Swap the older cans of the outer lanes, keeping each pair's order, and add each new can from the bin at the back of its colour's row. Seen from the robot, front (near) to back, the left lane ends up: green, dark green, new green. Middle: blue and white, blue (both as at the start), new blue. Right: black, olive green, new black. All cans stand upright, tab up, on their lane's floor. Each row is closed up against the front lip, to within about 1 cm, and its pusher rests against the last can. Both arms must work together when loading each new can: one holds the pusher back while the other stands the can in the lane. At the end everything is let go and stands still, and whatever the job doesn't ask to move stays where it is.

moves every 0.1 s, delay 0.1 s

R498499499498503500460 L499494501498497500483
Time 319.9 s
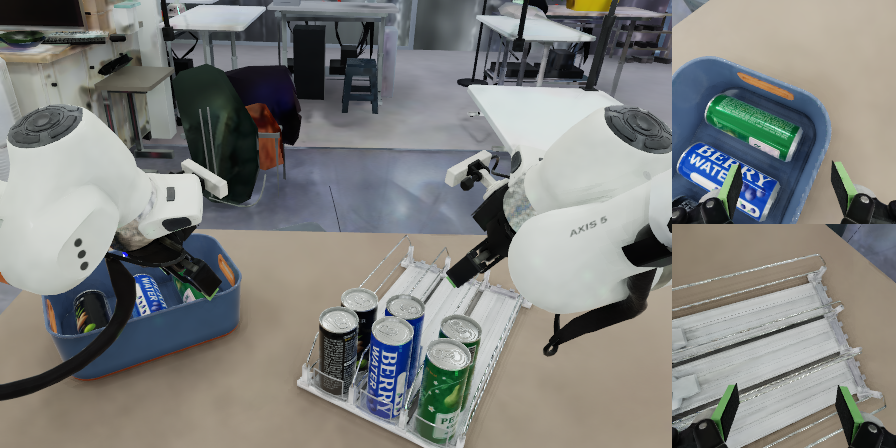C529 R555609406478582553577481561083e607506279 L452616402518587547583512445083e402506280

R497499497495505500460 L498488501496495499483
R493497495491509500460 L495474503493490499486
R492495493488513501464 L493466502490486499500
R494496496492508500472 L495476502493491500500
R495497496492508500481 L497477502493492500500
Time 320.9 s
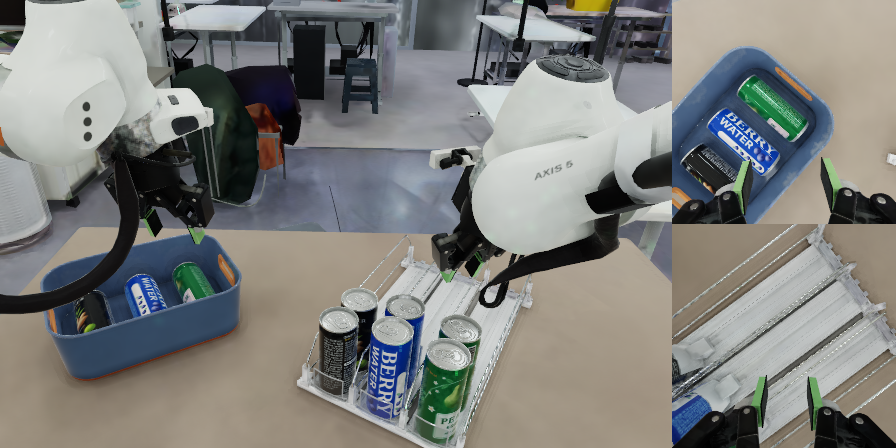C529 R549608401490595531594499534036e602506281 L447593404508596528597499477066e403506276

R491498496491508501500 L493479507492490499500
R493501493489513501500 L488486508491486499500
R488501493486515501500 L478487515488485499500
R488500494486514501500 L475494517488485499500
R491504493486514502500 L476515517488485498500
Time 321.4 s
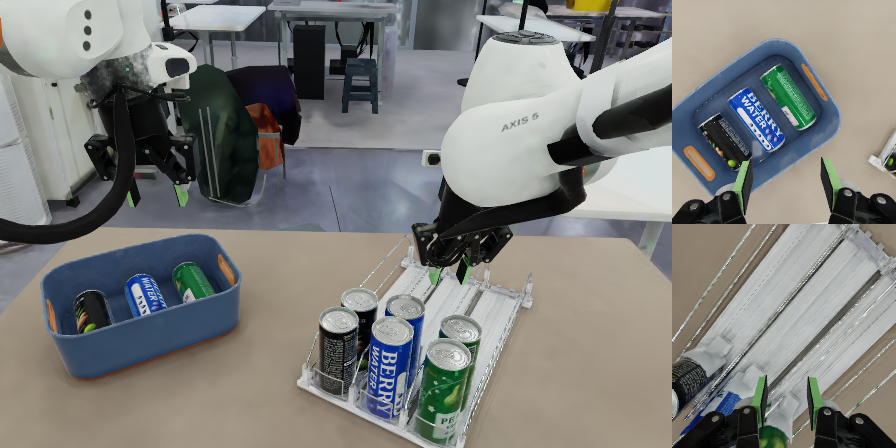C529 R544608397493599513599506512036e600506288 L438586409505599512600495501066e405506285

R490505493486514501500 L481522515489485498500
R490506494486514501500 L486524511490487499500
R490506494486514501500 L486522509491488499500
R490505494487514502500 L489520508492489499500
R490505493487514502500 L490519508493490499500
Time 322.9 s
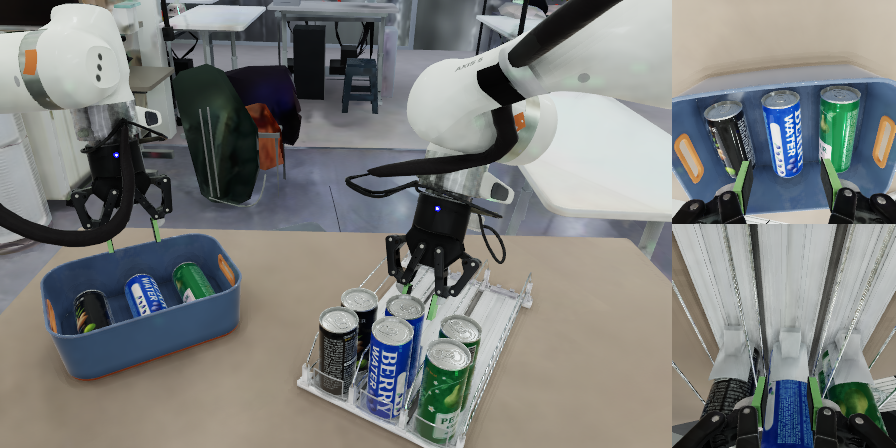C529 R534617389479591465587501451036e596511313 L425611417510598482589499545066e406512314

L497505503498497499500
L498504502498497499500
L498504501
L499504502499498500500
L499504502499498500500
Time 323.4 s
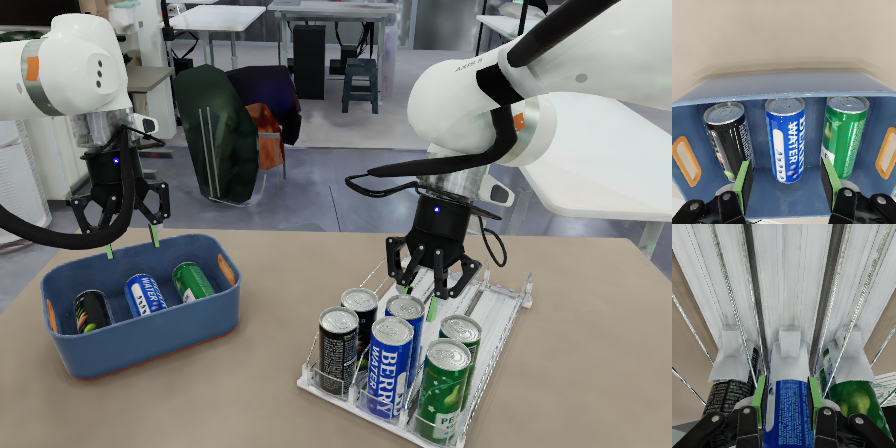C529 R533617389479591463586500449036e596511313 L424614418512597480587500550066e406513317

L499503502
L499501501
L500498501
hold
hold
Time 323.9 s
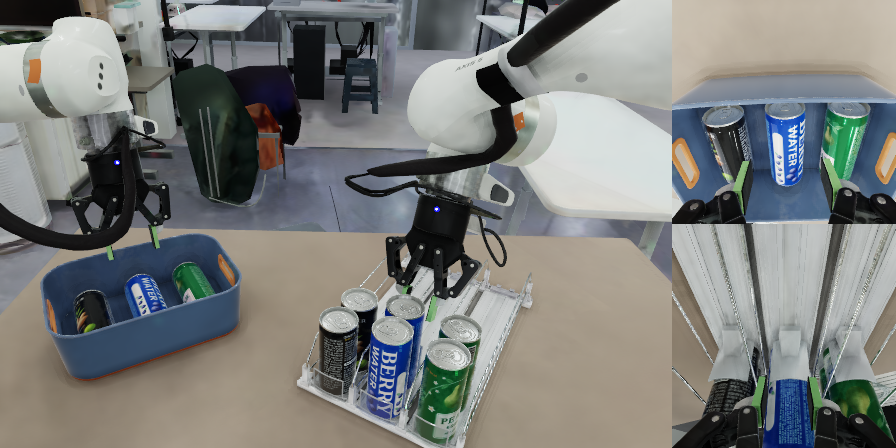C529 R533617389479591463586500449036e596511313 L424615418512597479586500550066e406514318

hold
R498505497 L500511499
R497510494 L500522499
R496512493 L501534499
R497511494 L502537500
R497507496 L502532499
R499505498501500500519 L502528499
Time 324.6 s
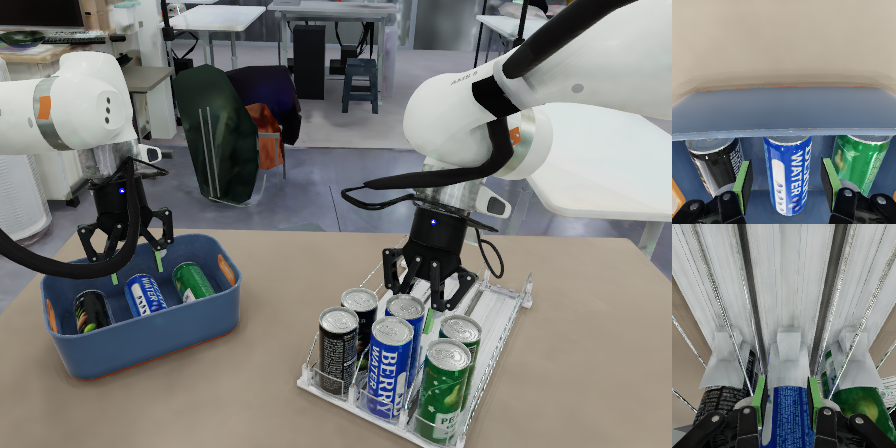C529 R532621386479590463586499449036e596511313 L424629417512597479586501551066e406515322

R499502500501500500519 L502525499
R500501500500500500516 L502518499
R498499502501500501508 L501511500
R495501500 L501502501500500500460
R494505497 L501501500500500500460
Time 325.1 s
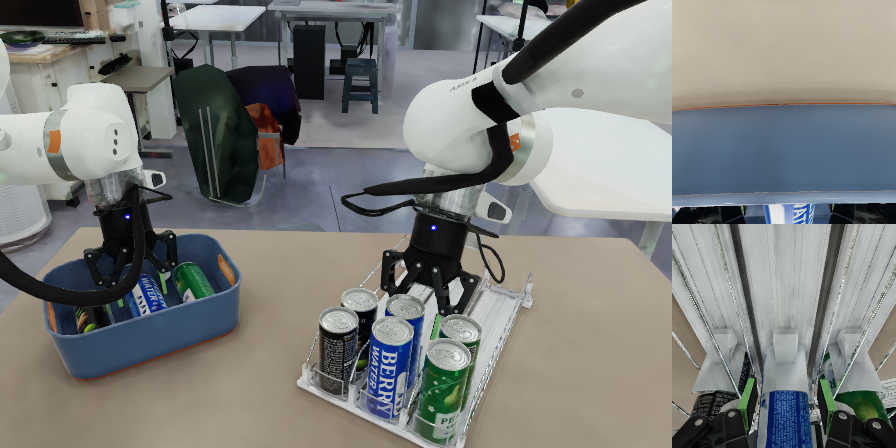C529 R533622385479591463586499449054e595511313 L424637417512597479586500551063e407517324

R493509494 L500501500500500500462
R491513492 L500501500500500500472
R491515492 L500495500500500500472
R492514493 L500489500500500500472
R494510496 L500474500
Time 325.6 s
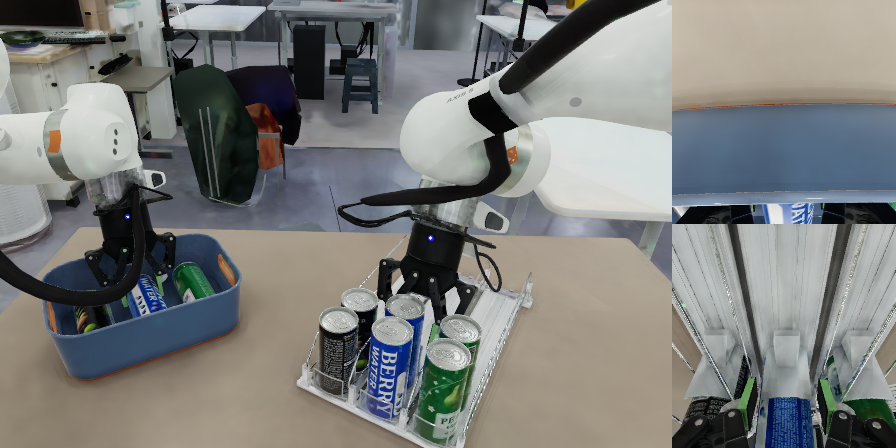C529 R531625383479591464586500449054e595511312 L424636417512597479586500551053e407517324

R495507498 L500464500
R496505499 L499469500
R496505499499500500471 L499476500
R496505499499500500471 L500482500
R496505499500500500474 L500479500
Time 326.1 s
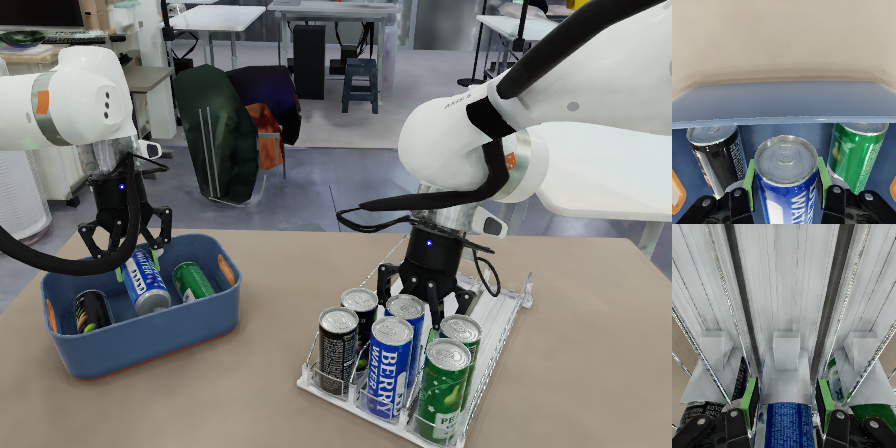C529 R531626383479591463586500449048e595511313 L424622417512597479586500551053e406514319

R497504499500500500478 L499481499
R497505499500500500478 L499486499
R497505499500500500478 L499490500
R497504499 L500490500
R497504499 L500491500
